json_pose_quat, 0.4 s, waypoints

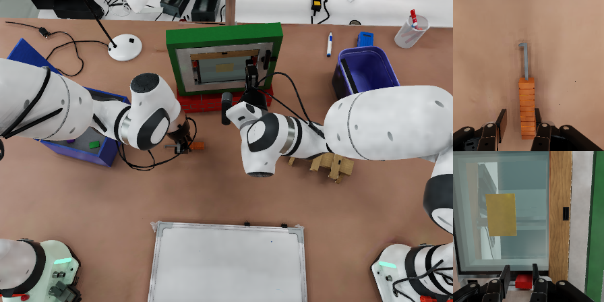R 566 -65 228, 100 7 -2, 2 0 100, 32. L 385 132 40, -1 -17 -98, 100 -1 -1, 38. Camera 0 2 927, 38 0 -93, 1 -100 1
{"right": {"position": [0.566, -0.065, 0.228], "rotation": [0.478, 0.485, 0.523, 0.513], "gripper": 0.032}, "left": {"position": [0.385, 0.132, 0.040], "rotation": [0.057, 0.706, 0.703, -0.066], "gripper": 0.038}}

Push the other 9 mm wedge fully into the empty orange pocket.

{"right": {"position": [0.552, -0.076, 0.234], "rotation": [0.486, 0.490, 0.513, 0.510], "gripper": 0.033}, "left": {"position": [0.393, 0.126, 0.018], "rotation": [0.064, 0.705, 0.703, -0.068]}}
